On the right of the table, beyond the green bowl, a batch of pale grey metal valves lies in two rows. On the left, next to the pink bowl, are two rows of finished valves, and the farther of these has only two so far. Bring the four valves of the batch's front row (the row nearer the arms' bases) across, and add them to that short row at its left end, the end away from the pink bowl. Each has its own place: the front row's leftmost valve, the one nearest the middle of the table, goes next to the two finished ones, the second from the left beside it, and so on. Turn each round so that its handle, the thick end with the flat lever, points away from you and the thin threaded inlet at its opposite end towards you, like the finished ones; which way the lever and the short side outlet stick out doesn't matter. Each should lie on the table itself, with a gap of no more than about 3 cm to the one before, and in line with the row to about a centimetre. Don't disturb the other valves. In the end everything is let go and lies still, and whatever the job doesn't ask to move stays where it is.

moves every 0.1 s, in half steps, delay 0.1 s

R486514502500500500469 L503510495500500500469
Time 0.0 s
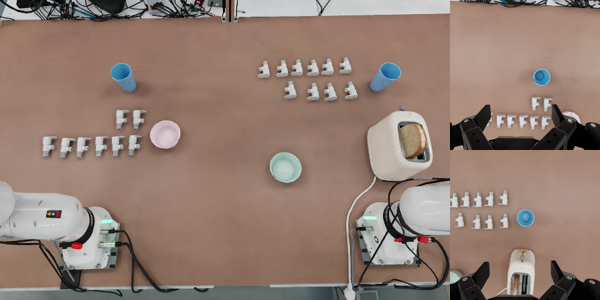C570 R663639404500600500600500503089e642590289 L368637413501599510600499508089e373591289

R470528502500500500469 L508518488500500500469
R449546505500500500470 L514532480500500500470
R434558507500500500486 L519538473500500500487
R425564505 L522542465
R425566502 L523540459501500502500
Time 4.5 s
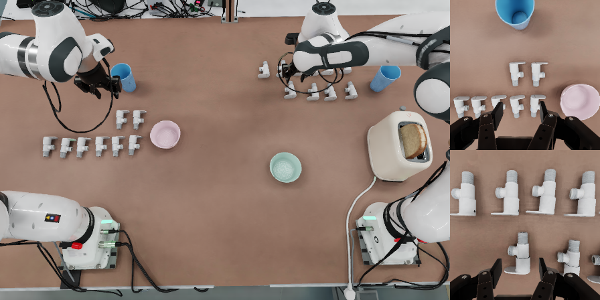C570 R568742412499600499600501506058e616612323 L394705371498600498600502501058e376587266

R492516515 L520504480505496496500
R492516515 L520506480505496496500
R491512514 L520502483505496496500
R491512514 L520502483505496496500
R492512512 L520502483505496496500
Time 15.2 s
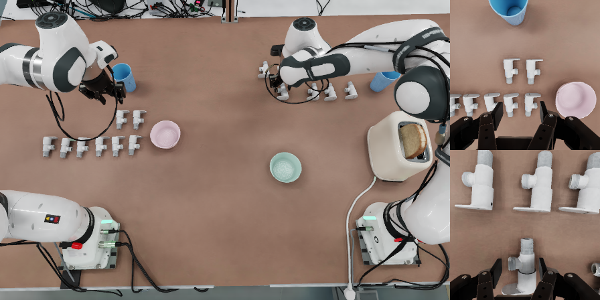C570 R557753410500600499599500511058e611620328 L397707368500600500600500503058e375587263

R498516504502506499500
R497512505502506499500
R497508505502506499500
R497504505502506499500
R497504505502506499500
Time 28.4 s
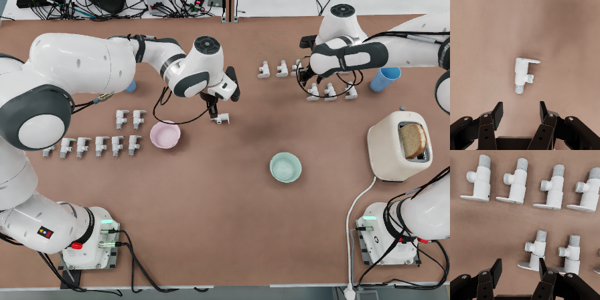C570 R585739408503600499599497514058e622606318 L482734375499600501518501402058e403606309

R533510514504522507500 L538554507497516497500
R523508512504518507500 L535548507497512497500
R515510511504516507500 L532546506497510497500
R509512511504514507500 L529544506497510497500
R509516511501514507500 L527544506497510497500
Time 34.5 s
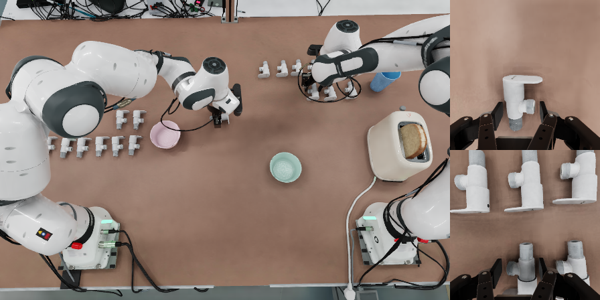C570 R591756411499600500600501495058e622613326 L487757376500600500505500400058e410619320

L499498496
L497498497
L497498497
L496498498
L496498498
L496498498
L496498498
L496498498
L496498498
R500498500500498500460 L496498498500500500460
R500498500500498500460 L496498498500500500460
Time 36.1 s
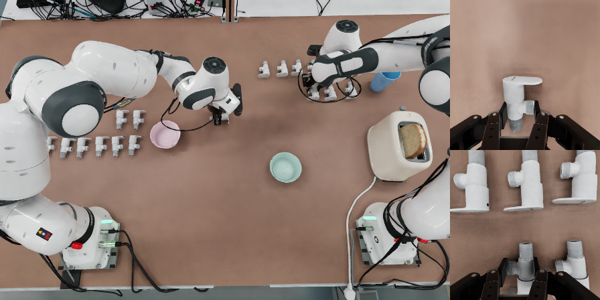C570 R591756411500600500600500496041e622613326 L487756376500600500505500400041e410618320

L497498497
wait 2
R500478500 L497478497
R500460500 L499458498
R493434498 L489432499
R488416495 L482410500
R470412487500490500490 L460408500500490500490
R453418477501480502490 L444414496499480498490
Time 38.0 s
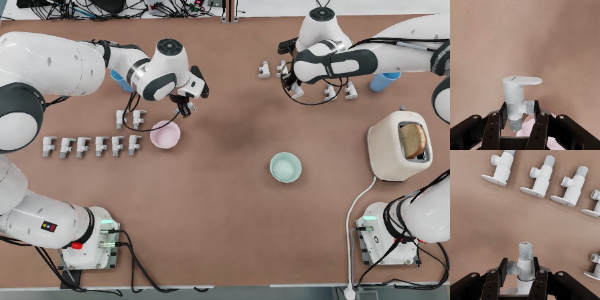C570 R563735400501600500592499539041e617605315 L452737374496600499544501410041e393599304

R414502477498460501490 L421486500503458492490
R411506480498460501490 L420486503503458492490
R409510481498460501490 L423484503503458492490
R408512482498460501490 L423484503503458492490
R408512482500460503490 L423484506506458492490
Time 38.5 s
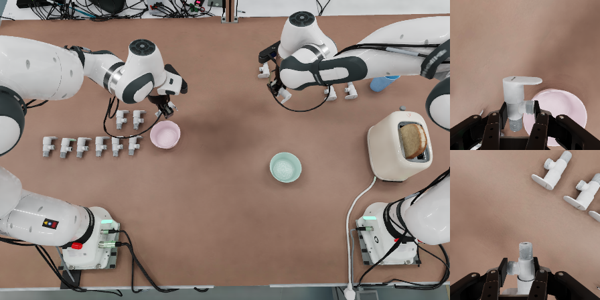C570 R547733394501600500578499562041e613606315 L432737373496600498565501424041e387595298

R406512481500460503490 L423484506506458492490
R406510481498460501490 L423484506506458492490
R406510481498460501490 L423484506506458492490
R405510482497460503490 L423484509506458492490
R405510482497460503490 L423482509506458492490
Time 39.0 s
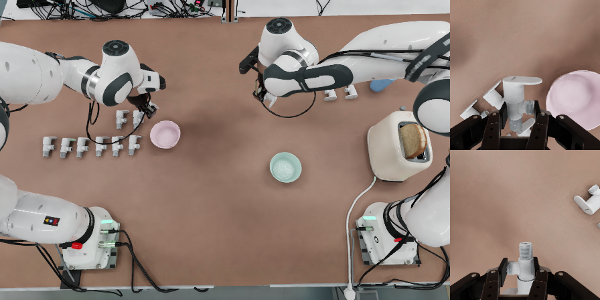C570 R532733389501600501562499578041e608610316 L415737373496600498580502440041e383592293

R404512481497460503490 L421482510506460492490
R404512481497460503490 L423482512506460492490
R402514479497460503490 L423484512506458492490
R402516479497460503490 L423486512508458493490
R402518479497462503490 L422488515508458493490
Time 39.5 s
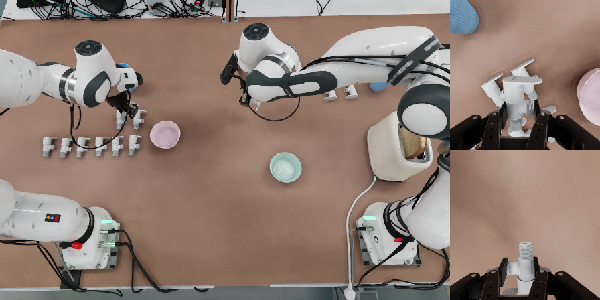C570 R515733383502600501539499592041e601615318 L395737372497600497592502462041e378591290

R402520479497462503490 L422490515508458493490
R401526480497460503490 L421496516508458493490
R401530480497460503490 L422500517509458492490
R402538479497460503490 L424510516509458492490
R405546479497460503490 L425518518508458493490
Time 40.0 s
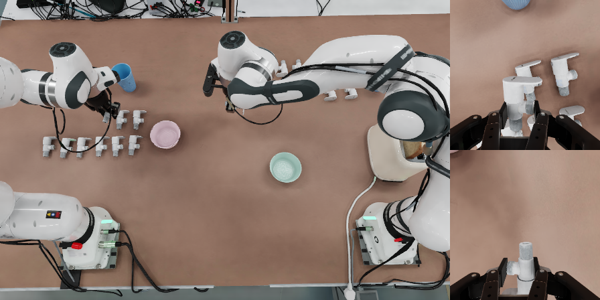C570 R501735379502600501517499598041e594622319 L380739371497600497598502482041e375591289

R417560484497466503490 L439536519509464495490
R431566488495472504490 L453548522507470496490
R447562494495480504490 L471550525506476495490
R463558497495488504490 L484552527505484496490
R473550502498494504490 L494548529505488496490
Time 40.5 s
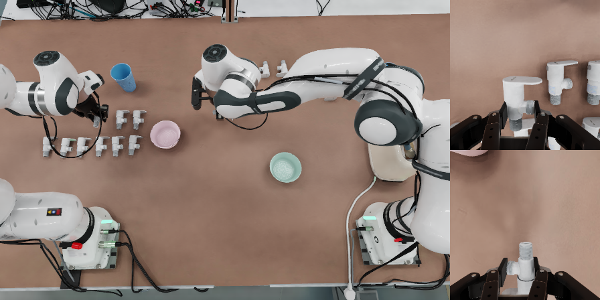C570 R491744375502600501500499600041e587632321 L368745369498600498600502498041e373592293

R479538503498496504490 L499536533505490496490
R480532501500496506490 L501530534506492498490
R479530500500496506490 L499524535507492496490
R479530500500496506490 L499522538507494496490
R480532499500496506490 L497522537506494498490
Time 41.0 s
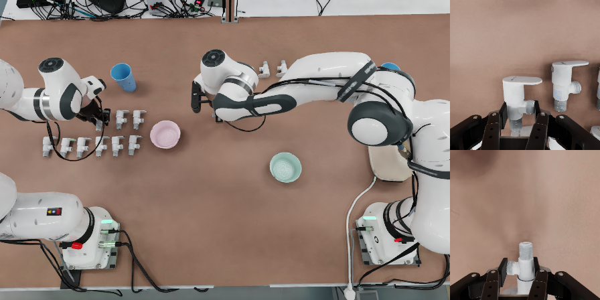C570 R490749375503600500499500600041e585636322 L368751369499600498600501500041e372594299

R480532501500496506490 L499522535506494498490
R480528501500498506490 L497518537506494498490
R480526501500498506490 L497516537506494498490
R480524501 L497516537506494498490
R481522503 L496514538506494498490
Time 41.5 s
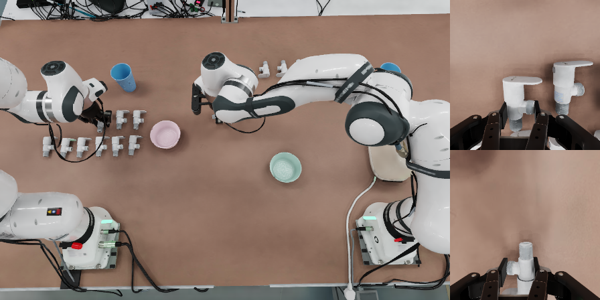C570 R490752375503600500498500600041e585638322 L368754368499600498600501500041e372595301

R481520503 L496512538506494498490
R481518503 L496510538506494498490
R483516502 L496508538506494498490
R483514502 L496506538506494498490
R483514502 L496506538506494498490
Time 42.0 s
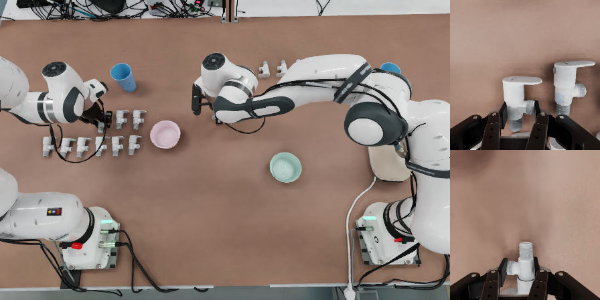C570 R490753375502600500499500600041e585639323 L368755369499600498600501501041e372596302

R486514502 L496506532504496499490
R490510501 L497506521
R493506501 L499504511
L503502503
L504498499
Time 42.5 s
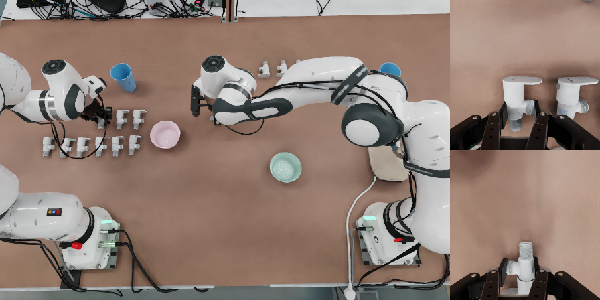C570 R488755375500600500497500600041e584640323 L368756373500600500600500504041e372597305

R502496499 L503496497
R503498497 L500496497
R503498497 L500496497
R503498497 L499496496
R503498497 L500496497
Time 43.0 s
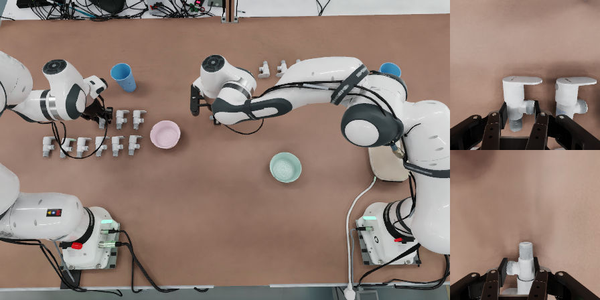C570 R487755376500600500497500600041e584641323 L368756373500600500600500503041e372597305

R503498497 L500496497
R503498497 L500496497
R503498497 L500496497
R503498497499500498514 L500496497500500500514
R503498497499500498510 L500496497500500500510
R503498497499500498510 L500496497500500500510
R503498497499500498506 L500496497500500500505
R503498497 L500498494
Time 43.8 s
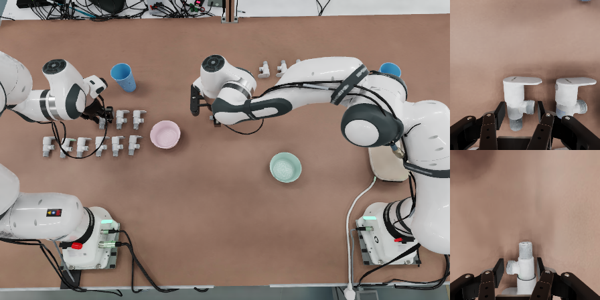C570 R487755376500600500497500600052e584641323 L368756374500600500600500503051e372597305

L500500494
L501500492
L499500493
L500500494
hold
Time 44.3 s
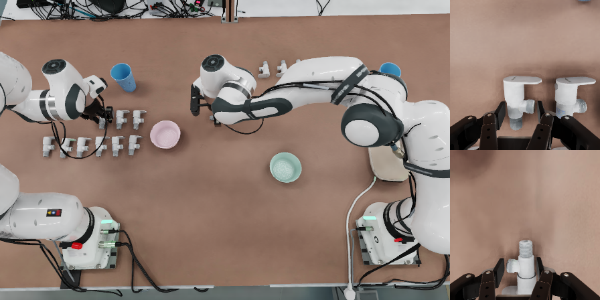C570 R488755376501600500497500600051e584640323 L368755373500600500600500503051e372597305

hold
hold
R499480498 L500480500
R499460498 L500462500
R506436500 L504438499
R513418499 L510422496
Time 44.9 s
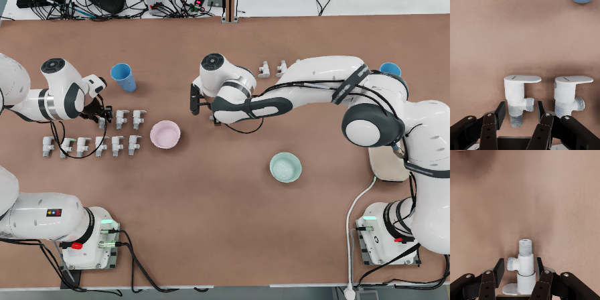C570 R488752376501600500497500600051e584639322 L368753373500600500600500503051e372596302

R532420504498506501507 L529418496500504500507
R553428506498512501507 L547424496500508500507
R579448508497520503507 L565440496500518500507
R596462509496528501500 L577454497498524501500
R604476510498534501500 L582470497498528501500
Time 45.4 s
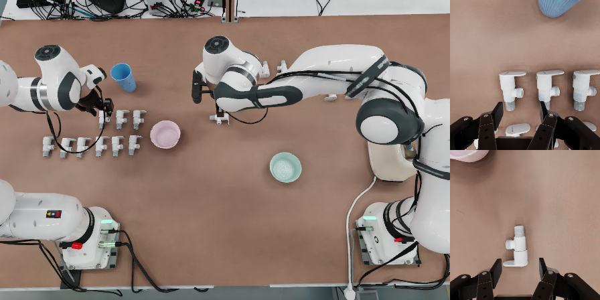C570 R493738379501600500502500600058e589630321 L375739374500600501600500497058e374591291

R601484510500536503500 L584478499498532501500
R600492508500538503500 L584486501498534501500
R602494507501538502500 L583490504498534501500
R601498510501538502500 L583492507498534501500
R601498510501538502500 L584492511498532501500
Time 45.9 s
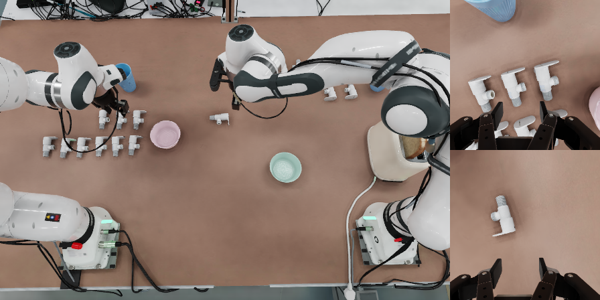C570 R512734384501600499524501597058e599619320 L393736372500600501597500475058e377590287

R600500511503538503500 L585494516498534501500
R601500513503540503500 L587496517498534501500
R598500512503540503500 L588500519498534501500
R598500512503540503500 L591504519498534501500
R597500511503538503500 L591510522497534503500
